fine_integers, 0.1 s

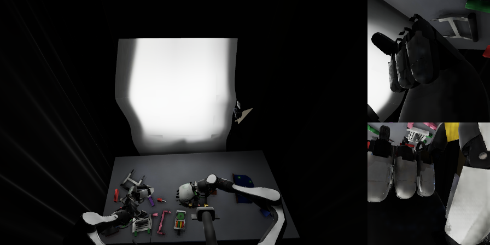R 323 20 113, -56 0 -83, -16 -98 11, 16, tips 32 95 73, 33 53 78, 25 75 10, 40 75 -2, 55 74 -17. L 416 250 168, 72 -68 14, 61 51 -61, 23, tips 35 -99 69, 35 -48 71, 16 -73 11, 31 -72 -4, 44 -72 -18. Camera -56 55 1193, 70 -2 -71, -4 -100 -2
32263,2019,11264,29392,-2909,-9005,1572,3171,9547,7323,3287,5327,7822,2484,7483,990,4011,7472,-165,5509,7421,-1750,41566,24958,16775,784,15346,-11525,2338,3494,-9850,6898,3465,-4847,7056,1621,-7273,1092,3051,-7240,-352,4395,-7191,-1776

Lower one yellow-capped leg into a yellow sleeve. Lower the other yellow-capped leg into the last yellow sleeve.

32275,2021,11278,29393,-2908,-8973,0,3173,9628,7337,3288,5257,7847,2483,7483,989,4011,7472,-165,5509,7421,-1750,42942,28017,17127,1986,15822,-10151,3013,3496,-9817,6891,3463,-4913,7029,1621,-7273,1092,3048,-7240,-354,4395,-7191,-1775
